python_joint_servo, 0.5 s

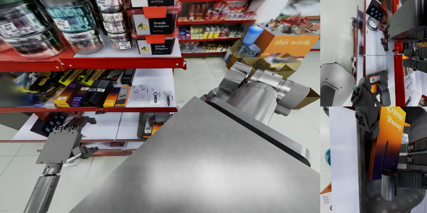R joints -91 61 -151 45 -159 -61 2, 337 -297 59, -6 19 -98, -98 -22 2, 59, tips -58 -63 138, -80 -135 144, -53 -149 141, -6 -90 64. L joints -145 -65 -143 -117 -111 -76 71, 397 81 402, 5 -26 -96, 95 -29 13, 108, tips -60 57 144, -86 178 129, -65 205 125, -11 105 32. Torso joints 97. Base. Head -45 55. Camera 43 -43 878, 42 -40 -81, -70 -71 -2
right.servo_j([-1.596, 1.060, -2.631, 0.794, -2.766, -1.064, 0.032])
right.gripper.move(0.059)
right.move_thumb(-0.058, -0.063, 0.138)
right.move_index(-0.080, -0.135, 0.144)
right.move_middle(-0.053, -0.149, 0.141)
right.move_ring(-0.006, -0.090, 0.064)
left.servo_j([-2.535, -1.133, -2.498, -2.035, -1.934, -1.330, 1.233])
left.gripper.move(0.108)
left.move_thumb(-0.060, 0.057, 0.144)
left.move_index(-0.086, 0.178, 0.129)
left.move_middle(-0.065, 0.205, 0.125)
left.move_ring(-0.011, 0.105, 0.032)
torso.move(0.097)
base.move(0.000, 0.000, 0.000)
head.move(-0.784, 0.958)

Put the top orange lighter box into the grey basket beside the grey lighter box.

right.servo_j([-1.573, 1.074, -2.690, 0.741, -2.716, -1.108, 0.001])
right.gripper.move(0.038)
right.move_thumb(-0.058, -0.062, 0.138)
left.gripper.move(0.109)
left.move_thumb(-0.061, 0.057, 0.144)
head.move(-0.782, 0.958)
